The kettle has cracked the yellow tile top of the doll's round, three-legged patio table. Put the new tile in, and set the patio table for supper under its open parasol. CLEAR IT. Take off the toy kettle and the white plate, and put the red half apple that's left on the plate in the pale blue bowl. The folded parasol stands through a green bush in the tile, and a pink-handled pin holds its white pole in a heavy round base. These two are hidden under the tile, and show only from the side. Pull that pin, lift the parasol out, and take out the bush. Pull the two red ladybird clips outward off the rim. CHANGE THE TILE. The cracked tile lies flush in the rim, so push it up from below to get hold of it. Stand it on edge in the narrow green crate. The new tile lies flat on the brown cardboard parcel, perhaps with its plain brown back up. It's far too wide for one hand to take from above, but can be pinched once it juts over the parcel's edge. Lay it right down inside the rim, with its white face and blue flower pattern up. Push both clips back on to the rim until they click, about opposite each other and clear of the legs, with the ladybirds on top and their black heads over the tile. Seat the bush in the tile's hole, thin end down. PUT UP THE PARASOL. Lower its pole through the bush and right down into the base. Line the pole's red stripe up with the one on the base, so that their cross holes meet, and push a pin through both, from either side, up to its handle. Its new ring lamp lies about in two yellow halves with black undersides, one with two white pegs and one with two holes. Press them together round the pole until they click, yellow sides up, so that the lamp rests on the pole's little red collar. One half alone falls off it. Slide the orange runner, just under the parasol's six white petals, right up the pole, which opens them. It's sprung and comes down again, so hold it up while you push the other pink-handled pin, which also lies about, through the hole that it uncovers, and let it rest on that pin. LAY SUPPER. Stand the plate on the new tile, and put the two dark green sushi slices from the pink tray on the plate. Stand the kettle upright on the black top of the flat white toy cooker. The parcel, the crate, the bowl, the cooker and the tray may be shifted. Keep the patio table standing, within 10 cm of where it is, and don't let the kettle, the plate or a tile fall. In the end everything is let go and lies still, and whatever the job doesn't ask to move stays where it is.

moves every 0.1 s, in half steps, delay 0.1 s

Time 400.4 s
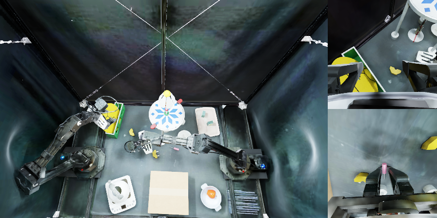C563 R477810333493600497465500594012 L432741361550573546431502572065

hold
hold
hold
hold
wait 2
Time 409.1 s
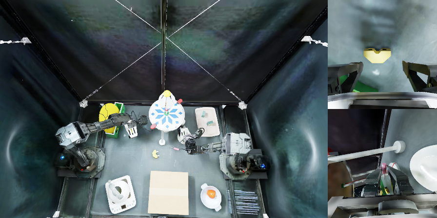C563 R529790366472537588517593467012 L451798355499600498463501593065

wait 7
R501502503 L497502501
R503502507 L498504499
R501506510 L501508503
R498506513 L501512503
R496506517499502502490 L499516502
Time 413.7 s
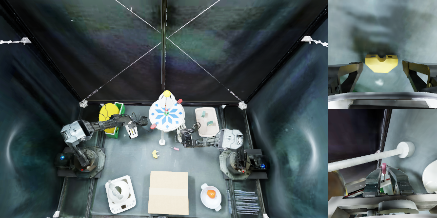C563 R524795377473538588517592465012 L451807357499600499463501593066

R495494504 L493514503
R495496504 L492512504
R494494506 L492510504
R495494504 L493510503
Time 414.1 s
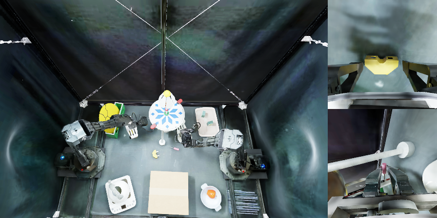C563 R524795377473538588517592465012 L451808357499600499463501593066

R495494504 L493510503
R493494503 L492508504
R495496504 L492510502
R494494506 L493508503
R493494503 L492508504
R493494503 L491510503
R493496503 L492508504
R493496503 L493508503
R496496502 L493508503
R495494504 L493508503
R493494503 L493508503
R493494503 L492508504
R495496504 L494506506
R493494503 L493508503
R493494503 L493508503
R495496504 L493508503
R495494504 L493508503
R495496504 L493508503
R495496504 L493508503
R495496504 L492508504
R493494503 L493508503
R495496504 L493506503
R496496502 L494506501
R493494503 L495506504
R495494504 L496506502
R492494502 L496506502
R491496499 L496504502
R488494497 L494506501
R486494496 L496504502
R486492496 L496504502
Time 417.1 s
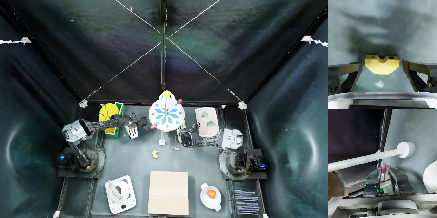C563 R524795377473538588517592465012 L450809357499600499463501593066

R486494496 L496504502
R486494493502496501490 L496504502
R486494493 L496504502
R489494495 L496504502
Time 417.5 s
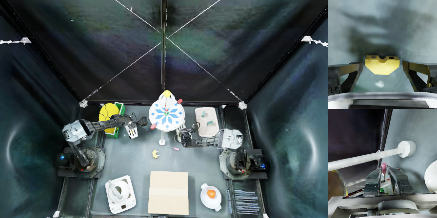C563 R524794377473538588517592465012 L450809357499600499463501593066

R489494495 L498502503
R491494496
R492496494
R492496497
R492496497
R494496498
R494496498
R494496498
R495496497
R493496496
R492496497
R494498498
R494496498
R494496498
R494498498
R492496497
R494496498
R492496497
R494496498
R494496498
R494496498
R494496498
R494496498
R493496496
R494496498
R492496497
R491496496
R491496496
R488496497
R484496494
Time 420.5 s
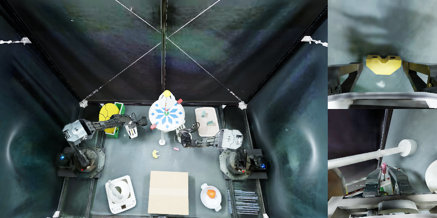C563 R523794377472538588517592466012 L450809357498600499463501593066

R500500500
R500500500500500500490
hold
hold
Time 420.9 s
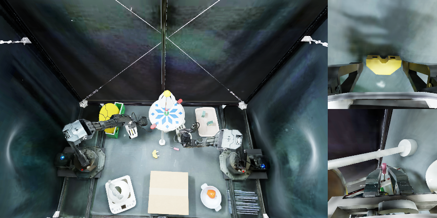C563 R523794377473538588517592466012 L450809357498600499463501593066

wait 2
R498498496
R496496495
R497492493
R497492493
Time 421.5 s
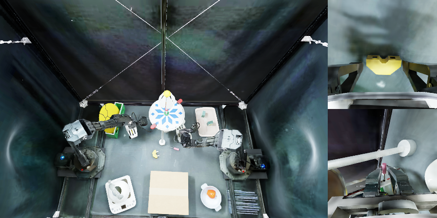C563 R523795377473538588517592465012 L450809357498600499463501593066

R497490493
R498490496
R498490496
R497488498
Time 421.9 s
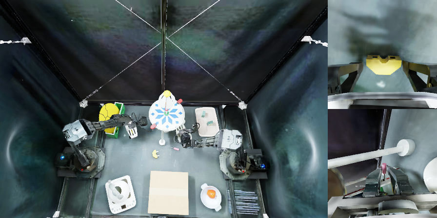C563 R523795376473539588517592465012 L450809357498600499463501593066

R499492497
R498490496
R497488498
R497488498
R498490496
R497488498
R497488498
R497490498
R498488499
R497490498
R497488498
R497488498
R498490496
R497488498
R497490498
R498492499
R498492496
R498492496
R498492499
R498492496
R498490496
R498492496
R498494496
R498492496
R498492496
R498492496
R498494499
R502496501
R502496501
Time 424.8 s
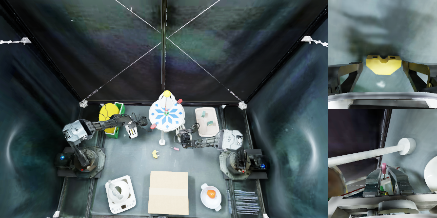C563 R523794376473538588517592465012 L450809357498600499463501593066

R502496501
R501496503
R499496502
R499498502
R494498501
R493498500
R490496501
R490498501
R492500502
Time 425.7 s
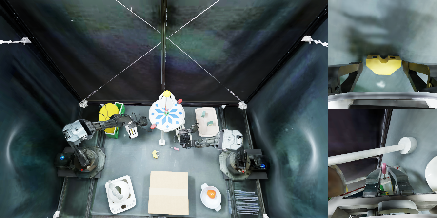C563 R522794376473538588517592465012 L450809357498600499463501593066

R493502500
R491502499
R487502498
R483500496
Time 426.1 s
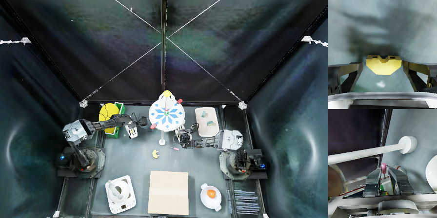C563 R522794376473538588517592465012 L450809357498600499463501593066

R482500498
R481500497
R482500498
R485500497
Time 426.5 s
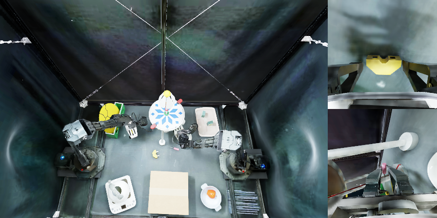C563 R520794375473539588517592465012 L450809357498600499463501593066

R483500496
R484500499
R482500498
R482500498
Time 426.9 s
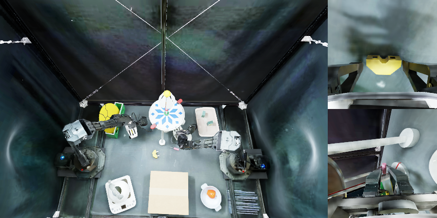C563 R518794374473538588517592465012 L450809357498600499463501593066

R484500499
R500500500
R500500500
hold
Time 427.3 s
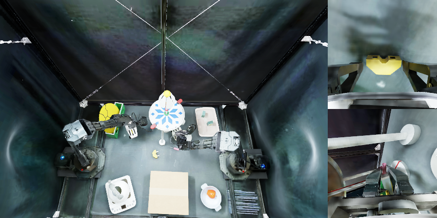C563 R517794373473538588517592465012 L450809357498600499463501593066

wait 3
R497502501
hold
R496502499
R496504499
R494504498
R492504497
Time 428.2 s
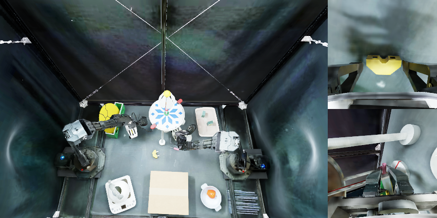C563 R517794373473538589517592466012 L450809357498600499463501593066

R488504497
R488504497
R486502496
R486502493
